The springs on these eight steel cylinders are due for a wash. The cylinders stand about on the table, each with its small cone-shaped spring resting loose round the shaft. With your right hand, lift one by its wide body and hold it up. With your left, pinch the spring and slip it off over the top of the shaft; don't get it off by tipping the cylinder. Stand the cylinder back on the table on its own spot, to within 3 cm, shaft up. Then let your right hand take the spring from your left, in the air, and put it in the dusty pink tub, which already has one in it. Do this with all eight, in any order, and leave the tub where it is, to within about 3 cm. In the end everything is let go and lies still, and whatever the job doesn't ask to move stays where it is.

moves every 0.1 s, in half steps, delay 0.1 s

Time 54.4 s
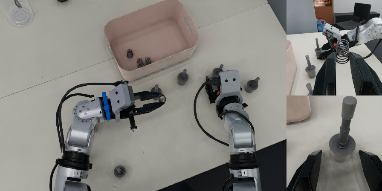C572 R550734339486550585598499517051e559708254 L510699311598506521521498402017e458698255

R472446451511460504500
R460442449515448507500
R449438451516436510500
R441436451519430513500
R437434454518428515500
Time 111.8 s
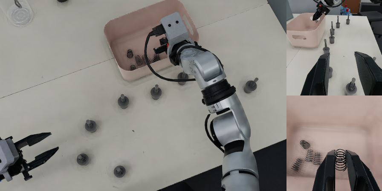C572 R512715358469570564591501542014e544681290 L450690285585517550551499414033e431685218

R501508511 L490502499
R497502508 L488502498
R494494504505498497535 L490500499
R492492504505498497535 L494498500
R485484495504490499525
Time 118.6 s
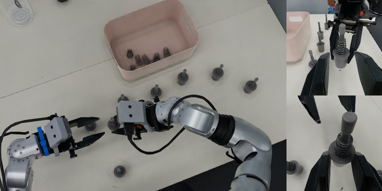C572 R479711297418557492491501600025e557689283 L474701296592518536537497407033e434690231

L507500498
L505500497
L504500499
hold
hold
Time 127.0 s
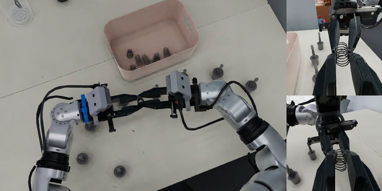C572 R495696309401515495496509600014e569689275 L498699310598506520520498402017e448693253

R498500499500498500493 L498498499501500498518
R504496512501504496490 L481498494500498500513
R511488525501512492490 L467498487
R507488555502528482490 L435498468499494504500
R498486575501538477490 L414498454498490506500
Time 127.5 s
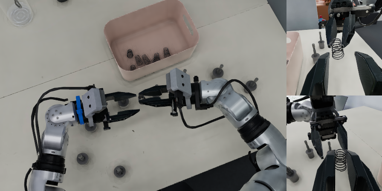C572 R495695313402521501503509600014e568687277 L492699308597508522522498402034e445692248

R487498595498550470490 L405496443497486509500
R483510606494556462490 L413492439497486509500
R485528607489562458490 L427490446497488508500
R488542604484564459490 L439490454498488506500
R497560590478564459490 L456492468499490504500
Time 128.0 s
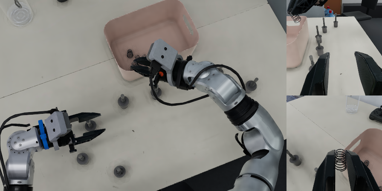C572 R490696336419545538544504589014e557682285 L473699296593516532533498406034e435690235

R504570582475564460490 L466496476499492502500
R510576565476558465490 L480496489
R514574551479552468490 L489498496
R516564541485540476490 L492500497
R510552533489530482490 L492500497
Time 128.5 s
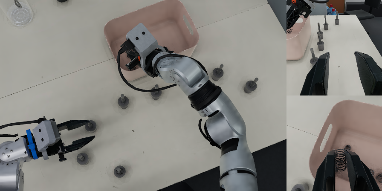C572 R489710347450568553575503567014e541680290 L469698293592517534535498406034e433688230

R506532525495518490490 L492500497
R502518518500510494490 L492502497
R501506511 L496502499
R496498507
R494490506505498497535
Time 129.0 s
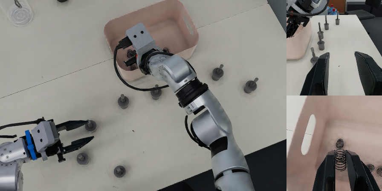C572 R491718351461574555583502556014e534679291 L469698293592517535536498407034e433688229

R492488504505496497535
R492478497506492500525
R494472492506488500507
R499452472508476503500
R501444454507468504500
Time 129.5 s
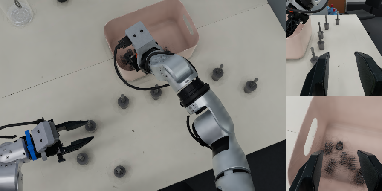C572 R491714350458572555579500561047e538679290 L469698293592517535536498407034e433688229

R498438425510456508500
R493440403511448512500
R492460379510444514500
R488478367508444515500
R488496359507444517500
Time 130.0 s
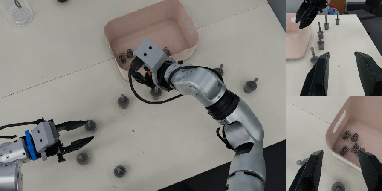C572 R493706329436566540553501585048e555683286 L469698293592517535536498407034e433688229

R490506360509446518500
R490514361508446520500
R489516363508446520500
R493524371509448518500
R493530371509448518500
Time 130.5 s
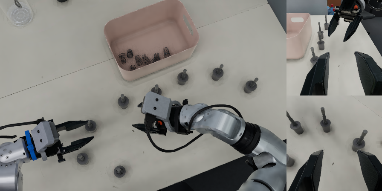C572 R493712298418557511516504599048e569689274 L469698293592517535536498407034e433688229

R491532387507454517500
R493532401504458514500
R493532420503466511500 Le496490501
R493534432501472509500 Le496490501
R492530455501482504500
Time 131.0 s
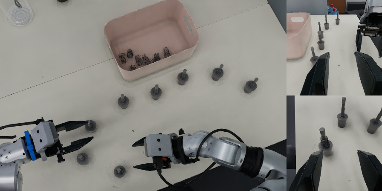C572 R491719278413548488486501599048e574692266 L468698292592517535536498407034e432688229

R493528470499488502500
R498518482
R499510489
R501506492
R502506494
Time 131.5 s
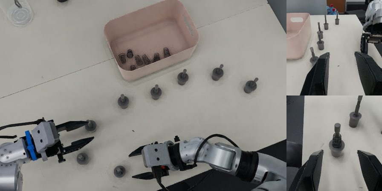C572 R490722275413547483481500598048e573694265 L469698293592517535536498407034e432687229

R502504494
R502504494
R501502496
hold
hold
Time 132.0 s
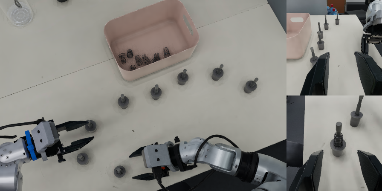C572 R490723274413547483481501598048e572695264 L469698293592517535536498407034e432687229

hold
R487516496
R475532492
R466548493
R464556494
R470548496
R478540497
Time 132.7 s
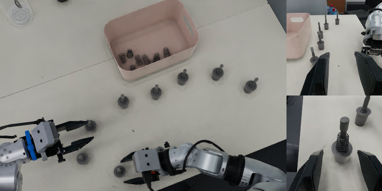C572 R483731272413546482481502598048e567700264 L469698293592517535536498407034e432687229

R487526500
R490516499
R494508500503500499464
R494504500502500501464
R496500501502500501477
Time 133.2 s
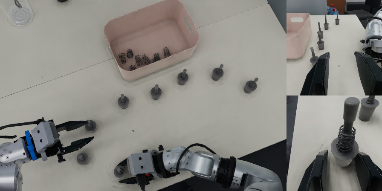C572 R482735272414547483482501598026e564702264 L469698293592517535536498407034e432687229

R498500499500500500487
R497488501500500500487
R497478503500500500487
R496458518
R494442536501504503490
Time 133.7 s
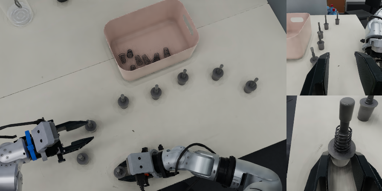C572 R481733273414549483482501598026e564701265 L469698293592517535536498407034e432687229

R492430561499508502490
R492426575499510502490
R491426583499510504490
R494428582499510504490
R496440575497510501490 L515506507
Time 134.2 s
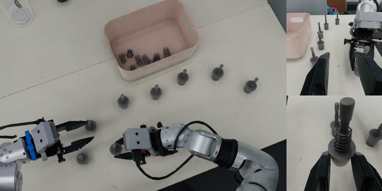C572 R479719287413548488487501599026e561697273 L469698293592517535536498407034e432688230

R497448565497510501490 L532514513
R499460548499508502490 L540516513
R500468538 L539516511499504504500
R500478525 L525510506
R499484516 L514506503
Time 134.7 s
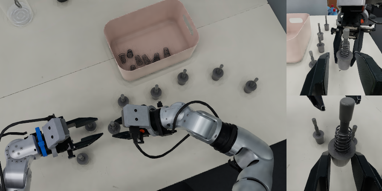C572 R479713296413549491491503600026e559694278 L475700295592517535536498407034e433689231

R499486510 L507504498
R499484510 L505502497
R499484510 L505502497
R499484510 L505504497
R497488508 L503504499
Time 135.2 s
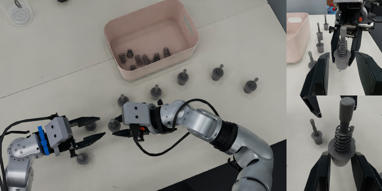C572 R479712297413548492492502600026e559693278 L475700295592518535535498406034e434689232

R499492504
R499496502
hold
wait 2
L513506504501498498500
L526512511502498494500
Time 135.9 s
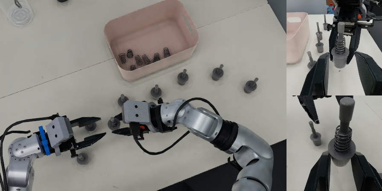C572 R479711297412548492492502600026e559693279 L476701296592517534535498406034e434690232

L534512511
L530512510
L520510509
L517504506
L511500504502500501475
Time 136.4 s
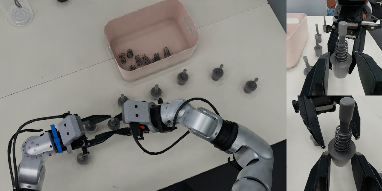C572 R479711297412548492492502600026e559693279 L482703298592515535536498407034e436692234

L508500503502500501475
L506498502503502499487
L504498499503502499492
L502486501502500501492
L503474499502500501492
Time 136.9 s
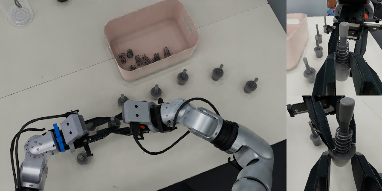C572 R479711297412548492492501600026e559693279 L482704298592515535536498407018e436692234

L503454499
L502438501
L502430501
L503432499
L503444499
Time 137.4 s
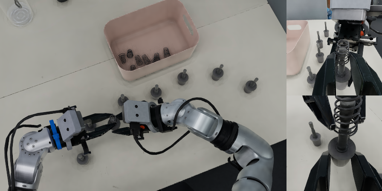C572 R479711297412547492492501600026e559693279 L482693298592516535536499407018e434688234

L503458499
R501510490 L483470494
R503518478500498500490 L464476488
R504534457500494500490 L461486489501504496490
R505544442502492501490 L465496497502506494490
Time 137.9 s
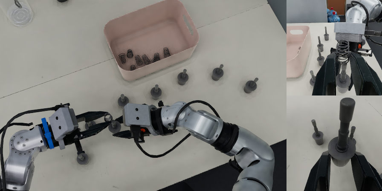C572 R480714294412547491491503600026e560695276 L478688297593516534535498406017e433686235

R504556425502490501490 L502514518503508491490
R503562415502488501490 L535528533505510491490
R503560417502488501490 L569542546504514493490
R505556422504490501490 L578548551504514495490
R502546437504490501490 L573544548501510496490
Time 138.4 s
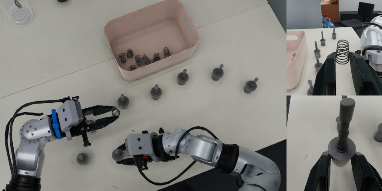C572 R481727278414548486485503599026e563700268 L488693303597507525525498403017e439690243

R500540449502492501490 L558540541501508498490
R500534468 L539528530
R504534476 L527520522
R501524484 L511510510
R501518485 L507502504
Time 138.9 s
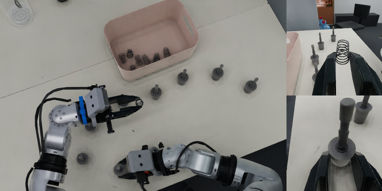C572 R481734273414548484482501598026e564702264 L497699309598505521522497402017e447693252

R500512487 L504496501
R500510487 L504496499
R501506485497496501528 L504496499
R501504485497496501528 L503496499
R510496491498498499519
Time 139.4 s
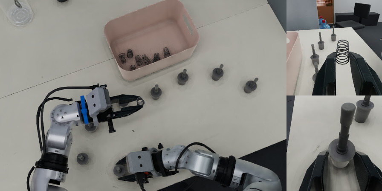C572 R481734273413547484482500598049e565702264 L498699310598506521521498402017e448693252

R521490494
R532470506497500501500
R536456518496502507500
R542440537496504513500
R543428554496504520500
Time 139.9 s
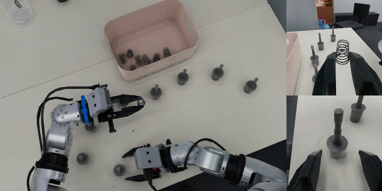C572 R488728276412545485483500599051e569698264 L498699309598506521521498402017e448693252

R550412572496506526500
R555404582494510530500
R559400587494512530473
R556398591496512530473
R545410587497512527484
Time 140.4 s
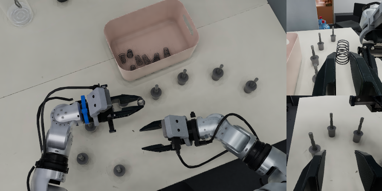C572 R499708293404527489488500599027e575691266 L498699309598506521521498402017e448693252

R533420585499510523500
R518438573498508518500
R508452564497508514500
R497474541497508509500
R489486526496506505500
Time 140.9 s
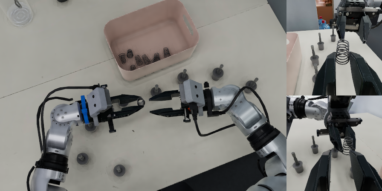C572 R501695307401513493493499600025e573689270 L498699309598506521521498402017e448693252

R493496515
R499500508
R504502506
R503500505
R503500505
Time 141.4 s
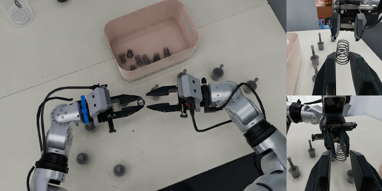C572 R500694309401512494494500600025e572689272 L498699309598506521521498402017e448693252

R503500505
R503500503
hold
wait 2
R491500501501500498500
R480502502501500496500
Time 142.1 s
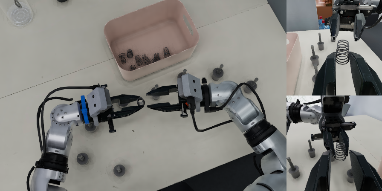C572 R500694309401512494494500600025e571689272 L498699309598506521521498402017e448693252

R473506499
R472510495
R480508496501500496500
R485506495
R489504496
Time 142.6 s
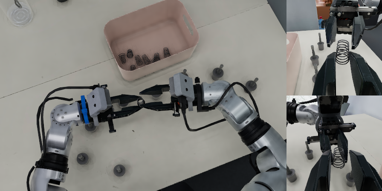C572 R496695309401514496495500600025e569690273 L498699309598506521521498402017e448693252

R489502496
R493502496502498501482
R497502497502498501482
R499502497503498499491
R499502497503498499493
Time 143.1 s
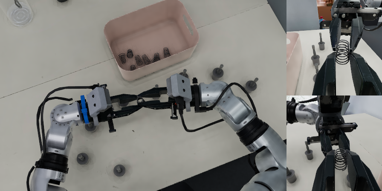C572 R494695309401514495495500600015e569690274 L498699310597506522522498402017e448693252

R499502497502500501493 L501500498500502500518
R499500497502500501493 L498500499500502500518
R508494509501504498490 L480500496500498500512
R517488518500508494490 L465500492
R522488547498522487490 L434498476499482502500
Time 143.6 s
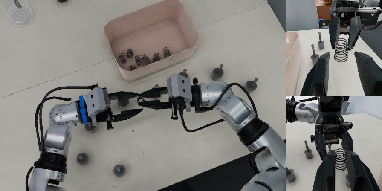C572 R496695310401516497497499600014e569689275 L495699309597507522522498402033e445692248

R521488570498534482490 L413496464499470502500
R519496595496548475490 L398492451499454504500
R520504610491556470490 L400482445501448504500
R523514613486560468490 L401478444501442504500
R526526612482562466490 L406474447503440505500
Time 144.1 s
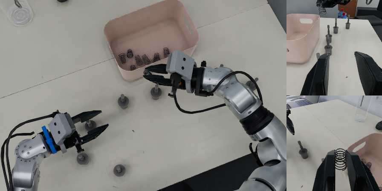C572 R499693331411534529530498595014e566683280 L471701297583514553554495416033e434690227

R531542603477564467490 L416474455504444506500
R533550596475564466490 L424472462504448506500e502460406
R542562584475564468490 L439472473505458504500e508470431
R544568576473562472490 L448476480505466504500
R543570561477556475490 L460480489506476506500
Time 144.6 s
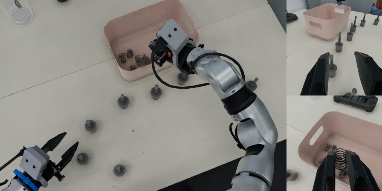C572 R504702350441558556570502571014e555679288 L456700288558518579581495442033e432682206

R540566551478548478490 L470486490504482506500
R533556539484536484490 L480490496503490505500
R527548532487528487490 L488496498501494503500
R516532522494516492490 L492500499
R508520515498510493490 L494502498
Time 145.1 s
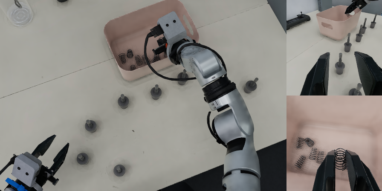C572 R510715358463571560587502550014e545678291 L452698287552517584585498448033e433680202

R503508509502504494490 L494502498
R497500508 L494504498
R498494506505498497535 L494504498
R496490505505498497535 L496502499
R496472499505494497525 L496502499
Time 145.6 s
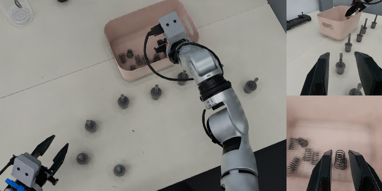C572 R510717359465571561588502548041e544678291 L452698287551517584586498448033e433680202

R501458492505492497507
R503440467508482503500
R504432444510474508500
R507428411515462511500
R499424390520452517500
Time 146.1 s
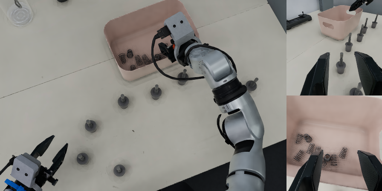C572 R514707351457568560581500558047e556679286 L452698287551518584586498449033e433680202

R501432372524448523500
R500436363525448527500
R500448374524454529500
R499452390525458527500
R501464416521466524500
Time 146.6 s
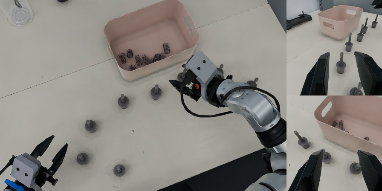C572 R518700323429552547557504582047e576684270 L452698287551518584586498449033e433680202

R506472432519474519500
R508486456515482513500
R506498468511488510500
R504500487507494504500
R504500495
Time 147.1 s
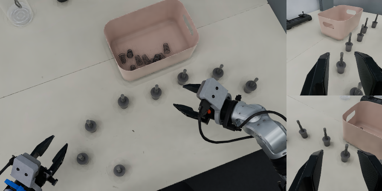C572 R518698313417540540545502589047e582686258 L452698287551518584586498449033e433680202

hold
R504500501
R504500501
R504502501
R504502501
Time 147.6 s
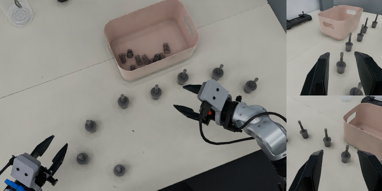C572 R519698313417539540544501590047e582686257 L452698287551518584586498449033e433680202

hold
hold
hold
hold
hold
hold
